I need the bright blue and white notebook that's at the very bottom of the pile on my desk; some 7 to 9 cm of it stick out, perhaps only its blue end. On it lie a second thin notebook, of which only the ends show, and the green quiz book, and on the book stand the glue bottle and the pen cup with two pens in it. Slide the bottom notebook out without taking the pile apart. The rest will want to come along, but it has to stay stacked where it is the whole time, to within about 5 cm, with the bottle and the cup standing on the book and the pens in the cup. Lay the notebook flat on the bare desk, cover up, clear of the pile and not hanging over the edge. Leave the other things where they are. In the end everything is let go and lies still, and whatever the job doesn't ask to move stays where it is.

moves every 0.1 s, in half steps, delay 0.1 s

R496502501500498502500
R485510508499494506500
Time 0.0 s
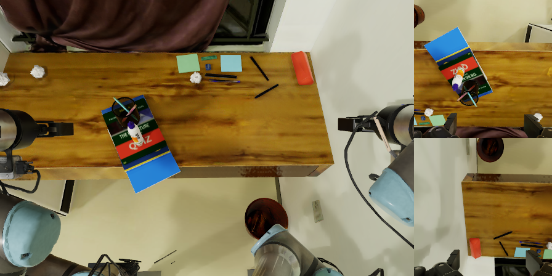C565 R595646333501586551400503496088 L413650328500588547400500499088

R465522520500486512500
R439536533499478520500
R410550543500470528500
R381562549499460538500
R350570553500454546500
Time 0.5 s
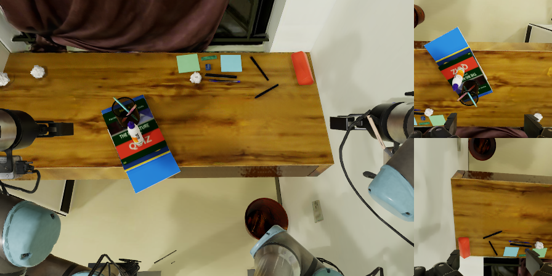C565 R589650337490586550401496488088 L413650328500588547400500499088

R324574554499446556500
R298574549500442564500
R277572540499440572500
R258564529498440580500
R248556516497442586500
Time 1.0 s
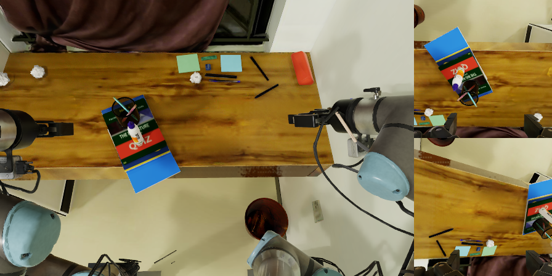C565 R562661345453577542413468461088 L413650328500588547400500499088

R241546503494446592500
R243538491492452596500
R248530482487460597500
R259526475484468597500
R274526471480478596500
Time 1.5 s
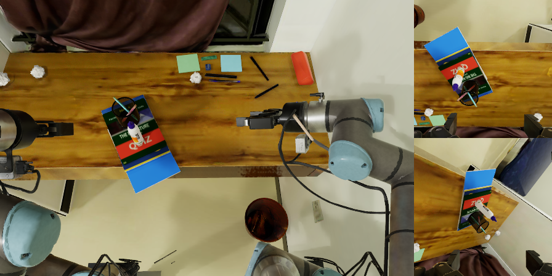C565 R523668346413545521451434443088 L413650328500588547400500499088

R290530471474486593500
R308538471468496589500
R328554474463506580500
R346572476459514571500
R362594476456522561500
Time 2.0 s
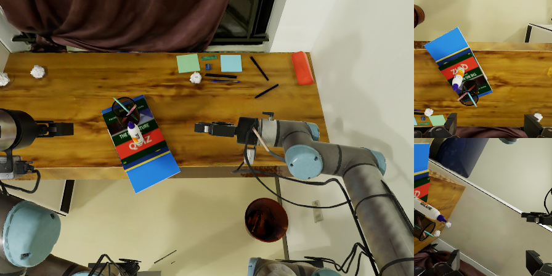C565 R492672341401501512493413451088 L413650328500588547400500499088

R378618476453528548500
R395642472451534536500
R410662466451538524500
R427680456450538512500
R442692448451538502500
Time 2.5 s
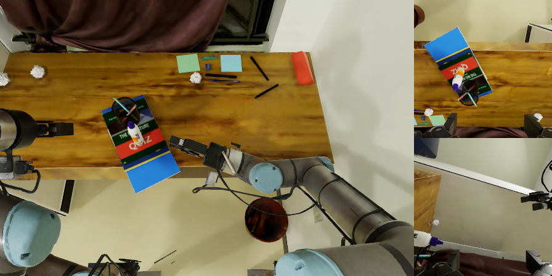C565 R473689338406481528512404473088 L413650328500588547400500499088

R460700438455538492500
R474700432458536484500
R487694426463534477500
R500684423467530474500
R510668425471526472500
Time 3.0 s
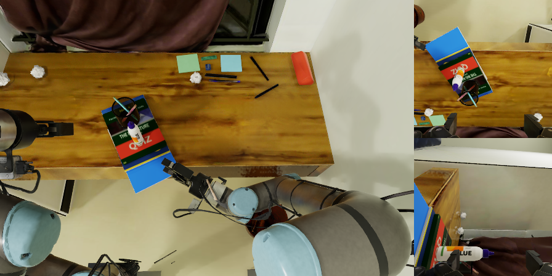C565 R467718329413492549505400494088 L413650328500588547400500499088

R515648427477520473500
R518626436481516475500
R519600446485512478500
R515572460490510485500
R512546473493506489500
